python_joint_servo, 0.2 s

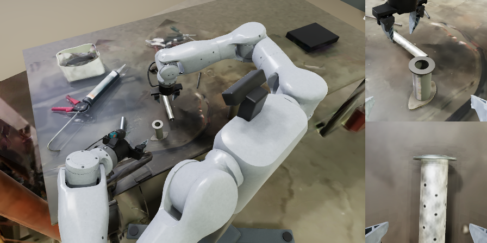R joints -1 -58 -14 -85 168 6 -73, 485 -113 44, 16 -7 -98, -45 -89 -1, 62. L joints 126 -15 -115 -123 -51 18 -47, 329 151 167, 30 -81 -50, -94 -34 0, 75. Camera -96 340 840, 44 -42 -80, -69 -72 0
right.servo_j([-0.020, -1.019, -0.252, -1.483, 2.933, 0.112, -1.274])
right.gripper.move(0.062)
left.servo_j([2.207, -0.269, -2.012, -2.147, -0.894, 0.307, -0.828])
left.gripper.move(0.075)

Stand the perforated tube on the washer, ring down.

right.servo_j([-0.053, -1.030, -0.266, -1.449, 2.918, 0.103, -1.245])
right.gripper.move(0.061)
left.gripper.move(0.074)
